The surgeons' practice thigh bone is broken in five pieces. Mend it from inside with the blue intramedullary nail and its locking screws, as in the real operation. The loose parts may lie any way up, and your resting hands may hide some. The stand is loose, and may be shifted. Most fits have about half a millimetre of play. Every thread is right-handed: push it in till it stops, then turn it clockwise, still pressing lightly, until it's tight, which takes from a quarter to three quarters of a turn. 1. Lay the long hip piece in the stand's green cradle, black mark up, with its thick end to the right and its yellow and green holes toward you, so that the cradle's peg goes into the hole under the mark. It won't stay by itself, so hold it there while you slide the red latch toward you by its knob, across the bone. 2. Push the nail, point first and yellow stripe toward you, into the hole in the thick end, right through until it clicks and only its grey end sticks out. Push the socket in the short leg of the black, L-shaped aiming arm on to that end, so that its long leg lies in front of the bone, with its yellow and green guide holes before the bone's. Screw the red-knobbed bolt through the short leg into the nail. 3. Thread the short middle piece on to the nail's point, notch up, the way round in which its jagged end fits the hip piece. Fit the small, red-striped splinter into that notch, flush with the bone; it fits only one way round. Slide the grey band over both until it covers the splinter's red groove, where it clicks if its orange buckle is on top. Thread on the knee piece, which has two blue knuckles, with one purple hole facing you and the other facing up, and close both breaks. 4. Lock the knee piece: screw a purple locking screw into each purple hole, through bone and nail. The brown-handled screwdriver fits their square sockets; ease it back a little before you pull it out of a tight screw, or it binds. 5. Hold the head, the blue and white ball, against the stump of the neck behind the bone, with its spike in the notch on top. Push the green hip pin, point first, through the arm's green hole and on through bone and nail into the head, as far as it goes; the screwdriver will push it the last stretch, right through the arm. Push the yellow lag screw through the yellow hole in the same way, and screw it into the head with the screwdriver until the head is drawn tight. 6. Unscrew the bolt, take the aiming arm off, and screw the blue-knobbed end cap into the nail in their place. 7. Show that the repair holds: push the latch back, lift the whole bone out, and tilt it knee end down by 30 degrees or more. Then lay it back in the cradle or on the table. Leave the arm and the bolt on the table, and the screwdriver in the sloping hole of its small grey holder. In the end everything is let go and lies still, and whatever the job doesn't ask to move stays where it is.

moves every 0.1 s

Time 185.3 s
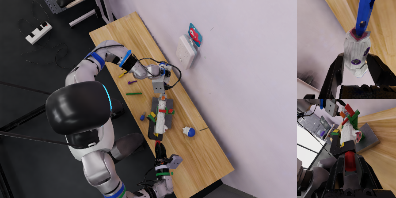C575 R512741267489523597571570491019e485698214 L520740346539588529408537510040e465684348

L498502489498503501490
L499502488497504501490
R499500499500499500490 L500500498
R501505494 L500500505
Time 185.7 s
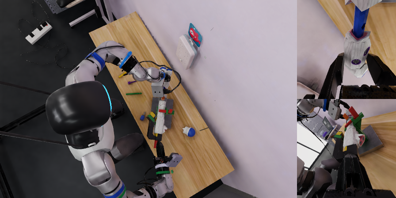C575 R511740269488520597572570495000e485698214 L520741341539589523408536515040e466684347

R501505494497501501500 L500500506
R501505495 L500500506501497499490
R501504496 L500499507501497499490
R500502497 L499499507501497499490
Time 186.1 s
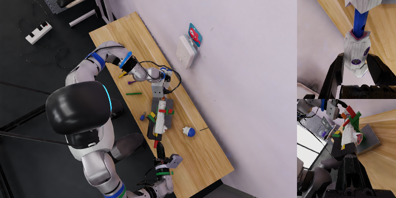C575 R512740267489521597571570493000e485698214 L520741340539589522408537515040e466684347

L499499507501497500490
L499499507501497500490
L499499506502497500490
L500499505
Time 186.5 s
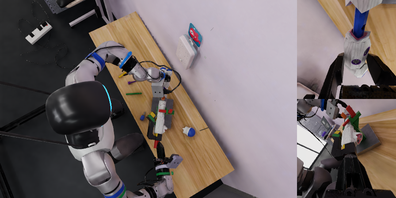C575 R512740267489521597571570493000e485698214 L520741340539589522408537514040e466684347

L500499505
L500499504
L500499504
L500499503
L500499503
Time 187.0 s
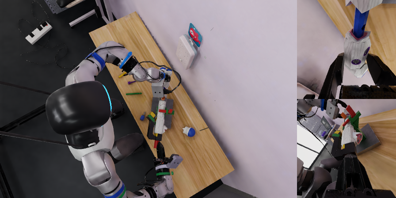C575 R512740267489522597571570493000e485698214 L520741340539589523408536514040e466684347

L500499503
L500499503
L500499503
L500499503
L500499503
L500499503
L500500503
L500500499500500500490
L500501495
L499501492499501500490
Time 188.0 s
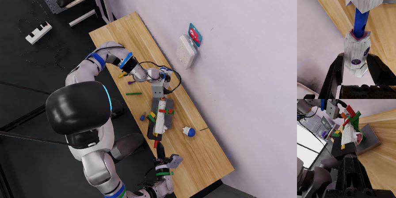C575 R512741267489522597571570493000e485698214 L520741340539589524408536513040e466685347

L499501489
L499501486498502501490
L498502483498502501490
L498502480498503501490
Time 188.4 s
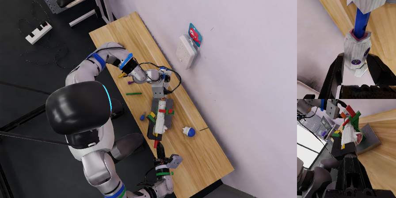C575 R512741267489522597571570493000e485698214 L520740341538588527408537511040e466685346

L499502477497504501490
L499502478497505502490
L500503478496506502490
L501503478495507502490
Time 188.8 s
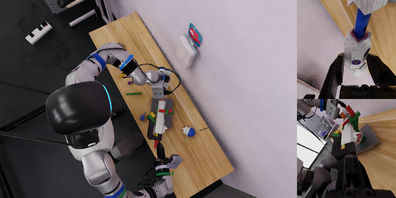C575 R512741267489522597571570492000e485698214 L519740341538588529407537510040e467685346

L501503478495507501490
L501503478495507502490
L500503478495507502490
L500503479495506502490
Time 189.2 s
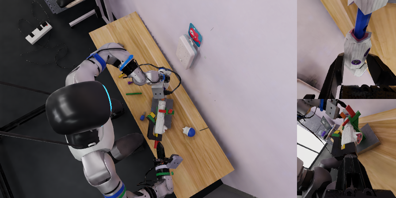C575 R512741267489522597571570492000e485698214 L519740340538588529407537510040e467685346

L500503482496506501490
L501503483496506501490
L501502483496506501490
L500503484496505501490
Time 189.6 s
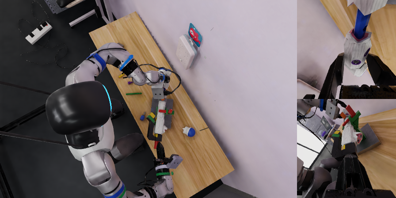C575 R512741267489522597571570493000e485698214 L519740340538588529408537510040e467685346

L500503484496505501490
L500503484497505501490
L500503485497505501490
L500503485496505501490
L500503485496505501490
L500503485496505501490
L500502485497505501490
L500502485497504501490
L500503485497504501490
L500503486497504501490
L500503486497505501490
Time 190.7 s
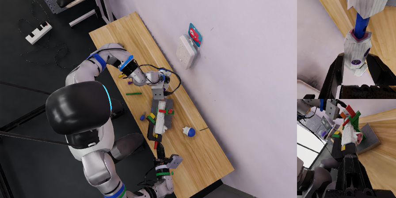C575 R512741267489522597571570493000e485698214 L519740339538588528407537510040e467685345

L500503486497505501490
L500503486497505501490
L500503486497505501490
L500502486497505501490
L500503486497505501490
L500502488498503501490
L500500490499501501490
L499501489
L498502490
L499502489498503500490
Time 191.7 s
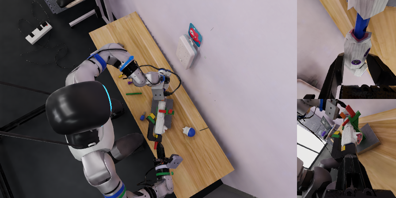C575 R512741267489522597571570493000e485698214 L519740339538588530407536509040e468685345

L500502489497504501490
L500503490497503501490
L500503489497503501490
L500503490498503501490
L500503490498503501490
L500503491498503501490
L500503491498503501490
L500503491498503501490
L500502491498503501490
L500502491498503501490
L500502491498503501490
L500503491498503501490
L500503491498503501490
L500502491498503501490
L500502489498502501490
L500501488
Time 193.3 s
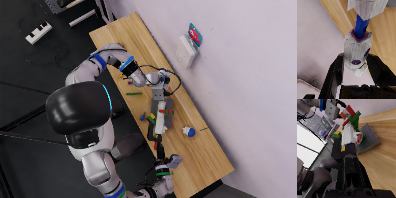C575 R512741267489522597571570493000e485698214 L519740339537588530407536509040e468685345

L499502488
L498502489498503501490
L499502489498503501490
L500502489498503501490
